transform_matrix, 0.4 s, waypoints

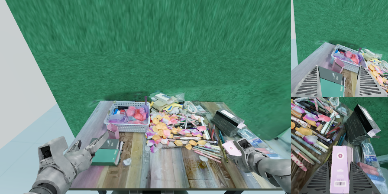R 249 -449 43, 64 -27 -72, 15 -87 47, 64. L 207 256 214, 92 -1 -39, 12 -95 30, 119. Base. Camera -117 25 638, 84 1 -54, 1 -100 0
right matrix: 0.753 0.152 0.641 0.249 0.407 -0.872 -0.271 -0.449 0.518 0.465 -0.718 0.043; gripper: 0.064
left matrix: 0.374 0.117 0.920 0.207 0.321 -0.947 -0.010 0.256 0.870 0.299 -0.392 0.214; gripper: 0.119
base: 0.000 0.000 0.000

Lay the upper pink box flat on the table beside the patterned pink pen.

right matrix: 0.754 0.153 0.639 0.249 0.407 -0.872 -0.271 -0.450 0.516 0.465 -0.719 0.038; gripper: 0.066
